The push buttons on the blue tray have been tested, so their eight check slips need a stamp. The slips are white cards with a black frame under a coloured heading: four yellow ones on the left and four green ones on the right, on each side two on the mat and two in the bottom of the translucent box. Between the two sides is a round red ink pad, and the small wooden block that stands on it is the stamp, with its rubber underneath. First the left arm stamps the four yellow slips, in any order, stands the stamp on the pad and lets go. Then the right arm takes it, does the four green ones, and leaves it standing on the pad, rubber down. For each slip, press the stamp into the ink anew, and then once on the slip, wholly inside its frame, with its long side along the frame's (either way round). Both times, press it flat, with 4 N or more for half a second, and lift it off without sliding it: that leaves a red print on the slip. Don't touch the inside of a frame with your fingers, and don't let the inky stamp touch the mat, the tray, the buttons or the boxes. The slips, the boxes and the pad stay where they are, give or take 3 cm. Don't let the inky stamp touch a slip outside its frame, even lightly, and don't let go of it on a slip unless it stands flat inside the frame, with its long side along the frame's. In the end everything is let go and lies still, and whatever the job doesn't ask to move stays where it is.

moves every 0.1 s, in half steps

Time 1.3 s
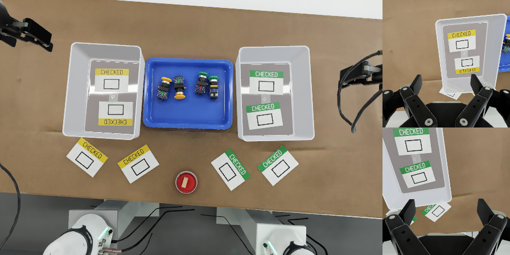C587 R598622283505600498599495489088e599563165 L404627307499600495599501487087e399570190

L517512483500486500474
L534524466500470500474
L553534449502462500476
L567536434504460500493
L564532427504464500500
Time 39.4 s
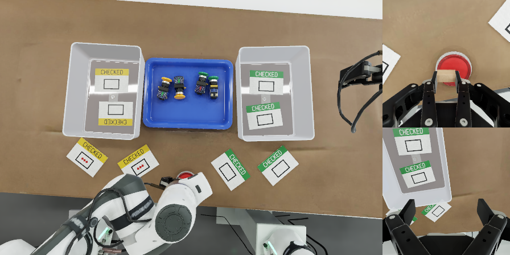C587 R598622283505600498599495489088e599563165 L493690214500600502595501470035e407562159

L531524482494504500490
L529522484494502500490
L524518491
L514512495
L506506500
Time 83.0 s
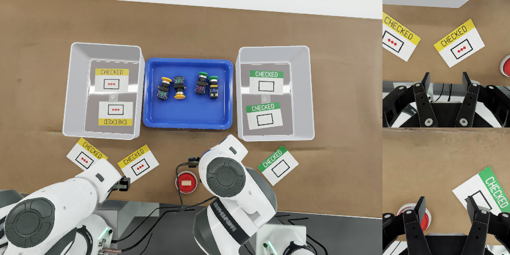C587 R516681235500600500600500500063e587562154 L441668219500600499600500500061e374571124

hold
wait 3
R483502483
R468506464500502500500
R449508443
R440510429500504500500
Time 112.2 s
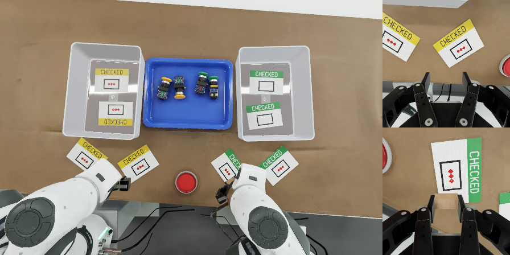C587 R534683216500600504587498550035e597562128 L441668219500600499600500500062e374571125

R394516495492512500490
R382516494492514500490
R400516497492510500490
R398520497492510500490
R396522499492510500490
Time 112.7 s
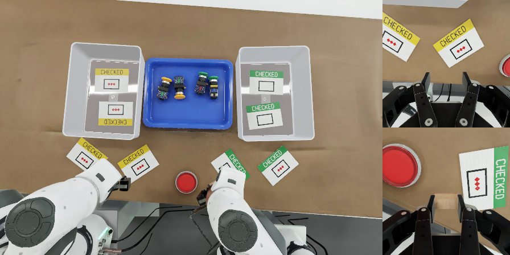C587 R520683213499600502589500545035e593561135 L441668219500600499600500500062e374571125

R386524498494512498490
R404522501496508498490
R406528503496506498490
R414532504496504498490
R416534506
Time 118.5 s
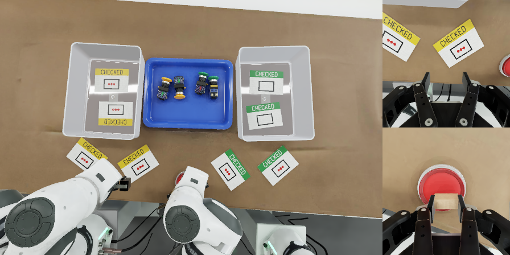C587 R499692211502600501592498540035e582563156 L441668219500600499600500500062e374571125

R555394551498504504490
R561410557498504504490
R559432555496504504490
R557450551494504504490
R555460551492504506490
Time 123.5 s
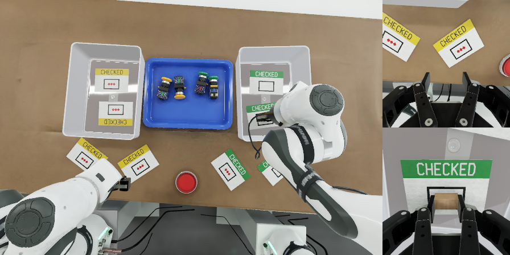C587 R571695273500600501599500515035e594567174 L441668219500600499600500500062e374571125

R500498494
R500500494
R502500494
R502498496
hold
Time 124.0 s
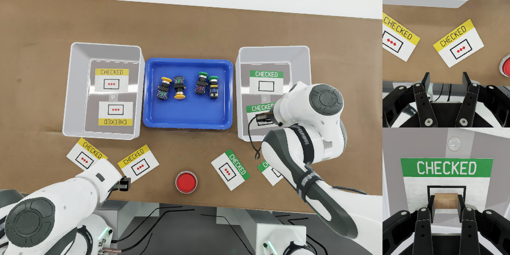C587 R571695273500600500599500515035e594567175 L441668219500600499600500500062e374571125

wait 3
R500506498
R500512498
R500520498
R500526498
R500532498498500500490
R500536500
R500540500
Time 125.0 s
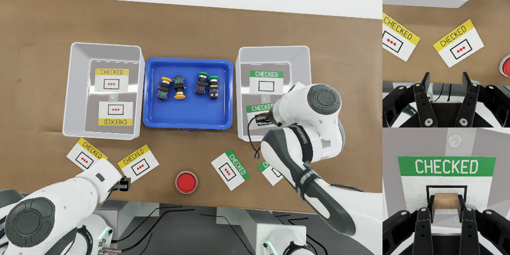C587 R571697272500600498599500515035e594567175 L441668219500600499600500500062e374571125

R500548496498500500490
R502548494
R502548492
R502548492
R502548492
R502548492
R502548492
R502548492
R502548492
R502498492500500500490
R502450492504500500490
R497406488504502500490
R493366484
R476346469502504502490
R460344456502506502490
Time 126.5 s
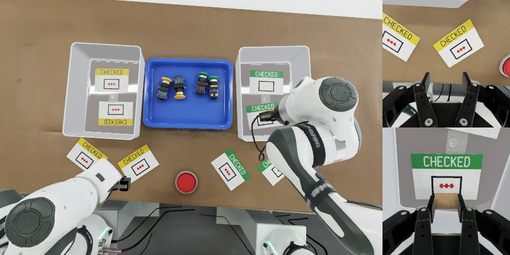C587 R570681272502600499599498516035e594564167 L441668219500600499600500500062e374571125

R433366435502508504490
R412388422502510506490
R404424417502510506490
R408452419500508506490
R414470420500508506490
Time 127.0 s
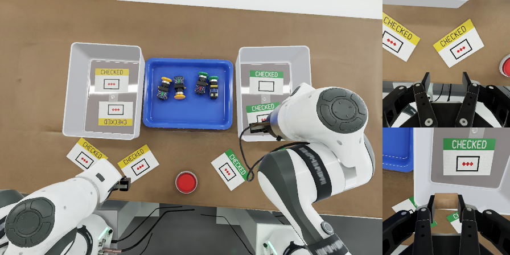C587 R556662261502600500599498515035e593561153 L441668219500600499600500500062e374571125

R420488420500510506490
R422496418500510506490
R422500416500510506490
R423504414500510506490
R423508414500510506490
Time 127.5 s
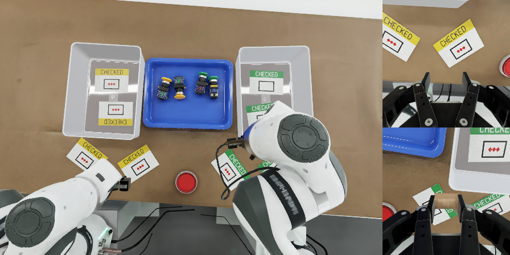C587 R541661250502600499599498514035e592561148 L441668219500600499600500500062e374571125

R425510414502510506490
R426516416502510506490
R428520418502510506490
R428522422502512506490
R428528426504512506490
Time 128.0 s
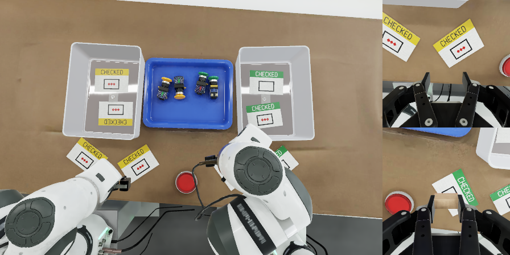C587 R526664237503600498599497512035e591561145 L441668219500600499600500500062e374571125

R428530428504510508490
R426534428504510508490
R426540430502510508490
R426546432502510508490
R427550434500510508490
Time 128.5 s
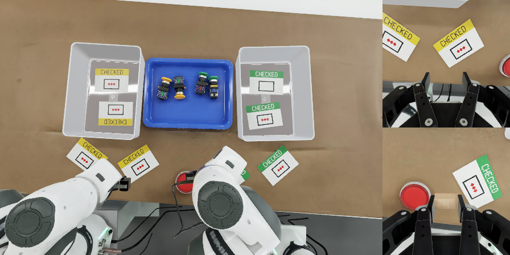C587 R515669227503600500599497511035e589561143 L441668219500600499600500500062e374571125

R427560438498510508490
R427566440498510506490
R427570444498510506490
R448554461498510506490
R460556470500508504490
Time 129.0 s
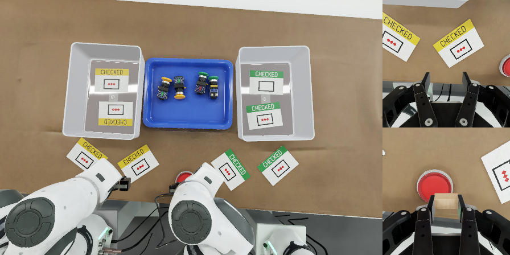C587 R502678216501600499600499508035e586562148 L441668219500600499600500500062e374571125

R471556479502506502490
R473556481502506502490
R473556479502506502490
R475550481502506502490
R481538485502504504490
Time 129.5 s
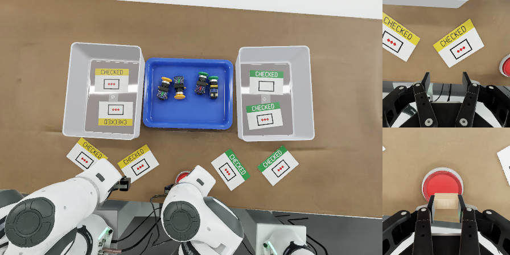C587 R498686213501600498600499508035e583563154 L441668219500600499600500500062e374571125

R487534489502504504490
R494530492504504502490
R496530494504506502490
R496532492504506502490
R496534492504506502490
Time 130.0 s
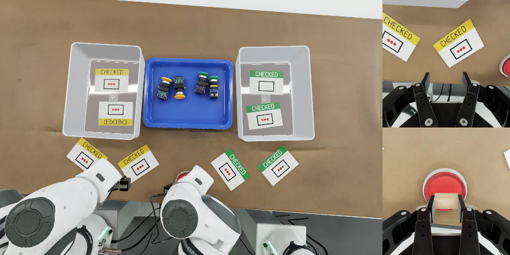C587 R497689213501600498600499508035e582564156 L441668219500600499600500500062e374571125

R496534492504504502490
R496528492502504502490
R495522490502504504490
R496518492502506504490
R498514492504506504490
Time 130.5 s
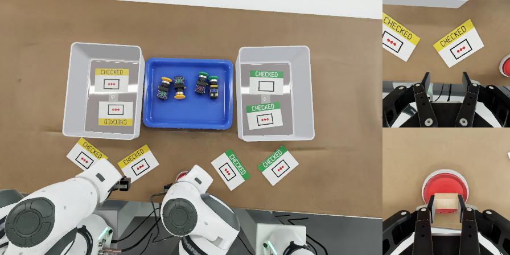C587 R497691213501600498600499508035e582564158 L441668219500600499600500500062e374571125

R498514492504506502490
R498514492504506502490
R500512492
R500508496
R502504502
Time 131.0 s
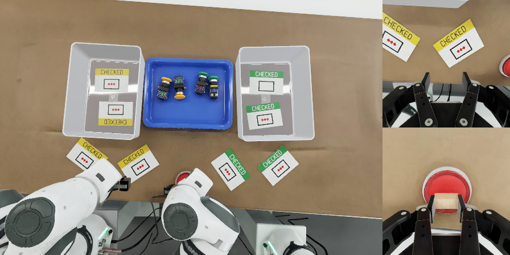C587 R496693211500600500600500506035e582564158 L441668219500600499600500500062e374571125

R502500504
R500498504
hold
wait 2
R498504500
R500510500
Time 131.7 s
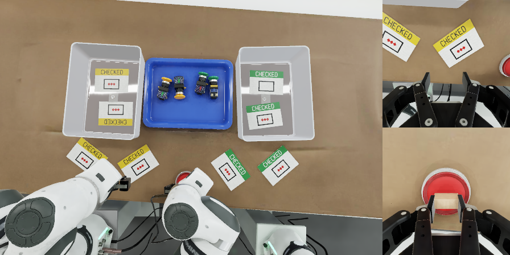C587 R497693212500600500600500505035e581564158 L441668219500600499600500500062e374571125

R500518500
R500524500
R500528498496500500490
R500530498
R502534496496500498490
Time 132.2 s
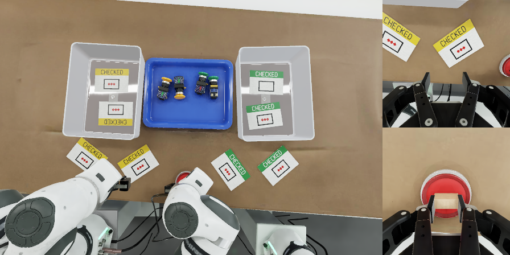C587 R497695212500600501600500505035e581564159 L441668219500600499600500500062e374571125

R506544494
R508544494494500496490
R510544491494500498490
R510544491492500498490
R510544491492500498490
R510544491492500498490
R510544491492500498490
R510544491492500498490
R510544491492500498490
R510494491494500500490
R510446491494500502490
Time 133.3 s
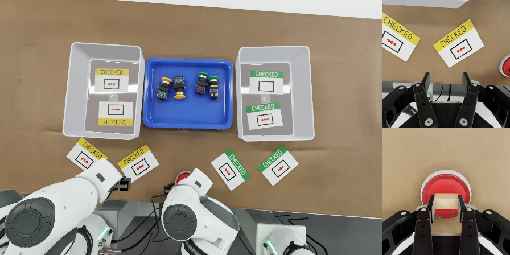C587 R497695212501600502600499505035e581564158 L441668219500600499600500500062e374571125

R529414515
R548382540
R563384561498500500490
R567400565
R565422561
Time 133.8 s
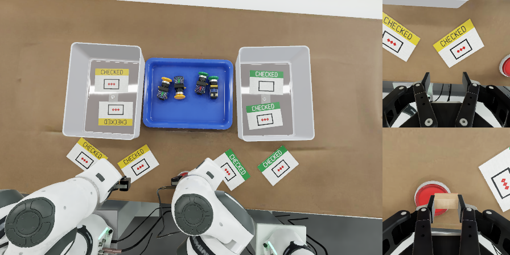C587 R505680222501600502600499504035e586562151 L441668219500600499600500500062e374571125

R546450538
R544458538494500502490
R546460542492500504490
R555454551492498504490
R544458538494498504490
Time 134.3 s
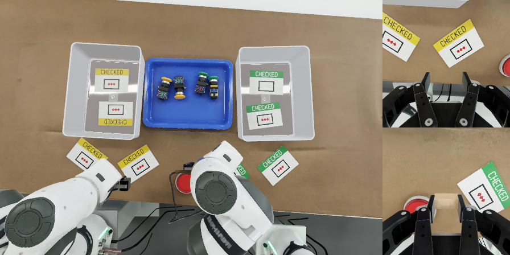C587 R514675233501600502600498502035e588562151 L441668219500600499600500500062e374571125

R544458540494498504490
R546458542494498502490
R555456549494498502490
R544460540494498502490
R546464544494498502490
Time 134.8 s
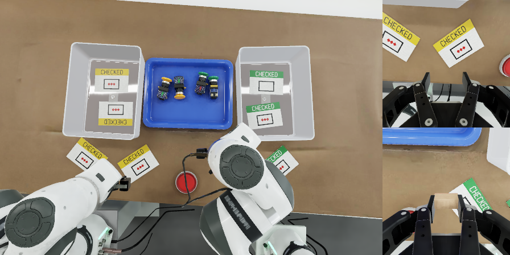C587 R522671243501600502600499500035e589562152 L441668219500600499600500500062e374571125

R549466548494496502490
R555468557494496502490
R545474548494496502490
R545478552494496502490
R545482558494496500490
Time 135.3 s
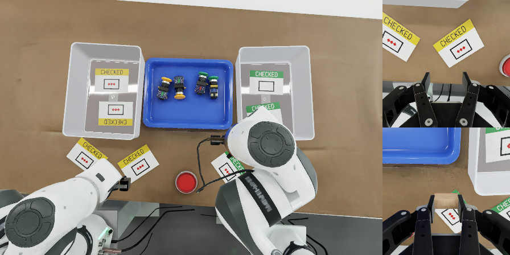C587 R532666253500600503600500499035e590562154 L441668219500600499600500500062e374571125

R550484568494496500490
R539488556492496500490
R541490562492494500490
R545492566492494500490
R552492575494494500490
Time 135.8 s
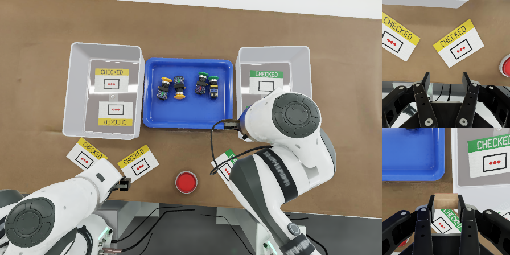C587 R541665264500600502600500498035e591563159 L441668219500600499600500500062e374571125

R543492560494496500490
R543496562494496500490
R545498566494496500490
R552498573494494500490
R543498560494494500490
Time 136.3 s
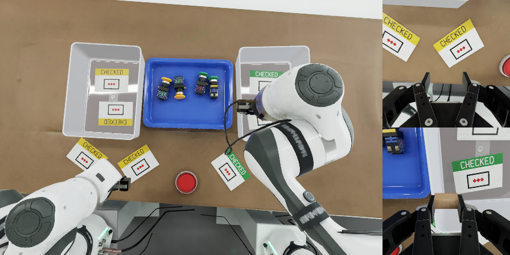C587 R550665276501600503600499497035e592564166 L441668219500600499600500500062e374571125

R543504562494494502490
R545508566494494502490
R552510573494496500490
R543508560494496500490
R541516562494496502490
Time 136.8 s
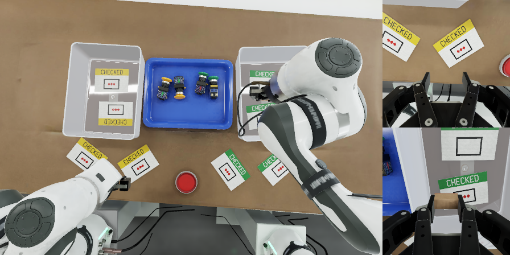C587 R559667287501600502600499496035e593567175 L441668219500600499600500500062e374571125

R543524564494494502490
R550528572494494502490
R539522558494494502490
R537534558494496502490
R535546556496496502490
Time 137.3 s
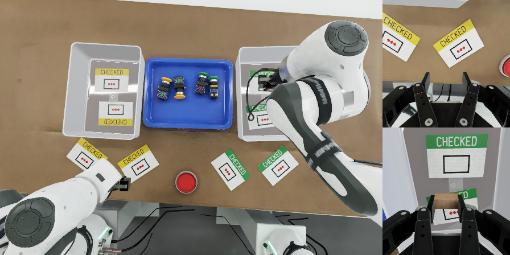C587 R567673296501600501600499495035e594572184 L441668219500600499600500500062e374571125

R537558558496496502490
R529546549498494504490
R520552541498494504490
R514550533498494504490
R511548527498494504490
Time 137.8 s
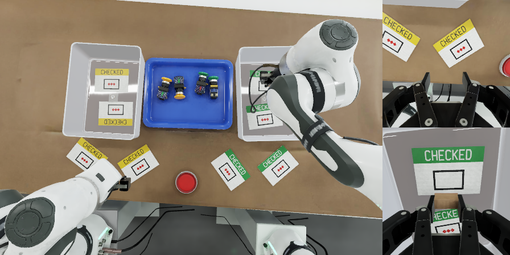C587 R571685302501600500600499494035e595576192 L441668219500600499600500500062e374571125

R509544524500494504490
R509536522500494504490
R509522520500494504490
R507516516498494502490
R507512514498494502490
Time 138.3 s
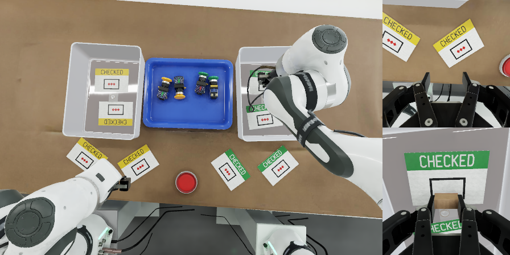C587 R572692303501600500600499494035e595579195 L441668219500600499600500500062e374571125

R505512514500494504490
R503514514500494504490
R505516512500494504490
R505518510498494504490
R505514510498494502490
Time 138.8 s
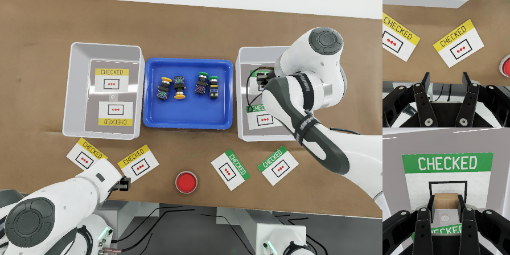C587 R572695304501600500600499495035e595580196 L441668219500600499600500500062e374571125

R507508510500494502490
R505500510500494504490
R505496510
R504496508
R504496508
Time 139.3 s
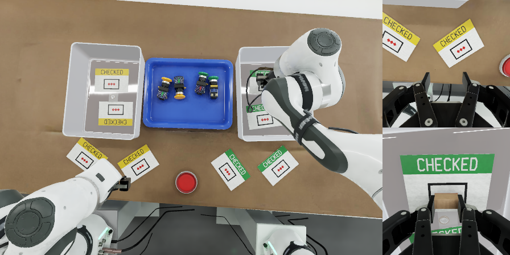C587 R572696304501600500600499496035e595581197 L441668219500600499600500500062e374571125

R504496508
R500496506
R494498504
R490500501
R490502499
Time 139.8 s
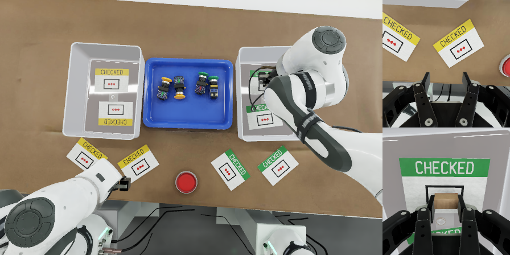C587 R573695305501600501600499498035e596581197 L441668219500600499600500500062e374571125

R494502498
R496502496
hold
hold
hold
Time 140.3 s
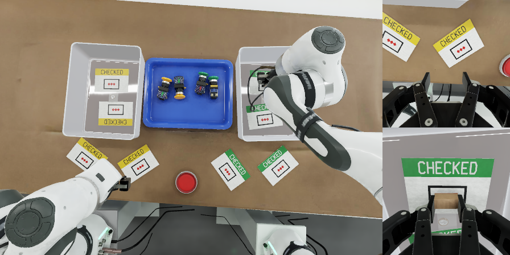C587 R573695305500600500600500497035e596581198 L441668219500600499600500500062e374571125

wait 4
R502504500
R502512500
R502518500
R502526500
R500530500500500498490
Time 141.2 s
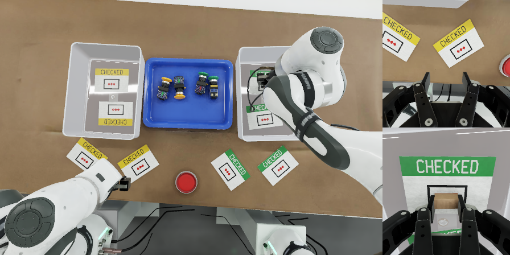C587 R573697305499600499600501497035e596582198 L441668219500600499600500500062e374571125

R500532502
R502540500498500498490
R502550496
R502550494
R504550492
R504550492
R504550492
R504550492
R504550492
R504550492
R504550492
R504502492500500498490
R504452492502500498490
R497408486
R493364478
